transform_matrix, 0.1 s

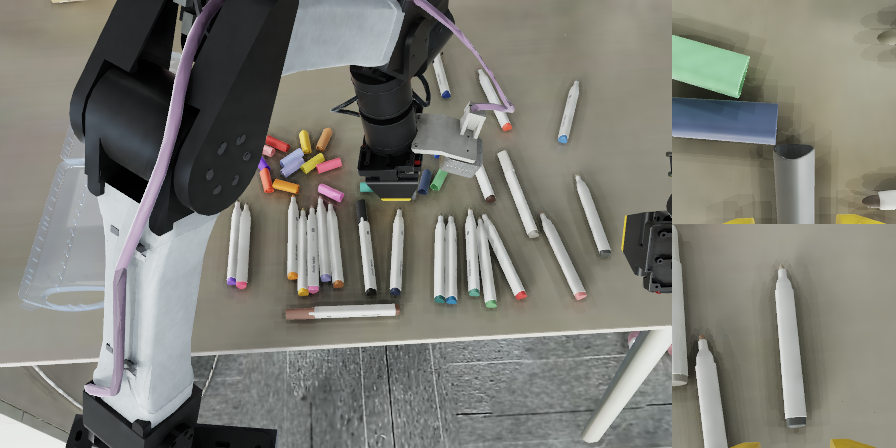R 232 -151 122, 75 8 -65, 10 -99 0, 19. L 340 91 31, -1 -16 -99, -100 6 0, 23. Camera -79 110 606, 52 8 -85, 8 -100 -4
right matrix: 0.649 0.101 0.754 0.232 0.066 -0.995 0.077 -0.151 0.758 0.000 -0.653 0.122; gripper: 0.019
left matrix: -0.056 -0.998 -0.012 0.340 -0.985 0.057 -0.162 0.091 0.162 0.003 -0.987 0.031; gripper: 0.023

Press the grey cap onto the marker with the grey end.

right matrix: 0.661 0.125 0.739 0.231 0.086 -0.992 0.092 -0.149 0.745 0.003 -0.667 0.118; gripper: 0.018
left matrix: -0.061 -0.998 -0.010 0.340 -0.984 0.062 -0.166 0.091 0.167 0.000 -0.986 0.013
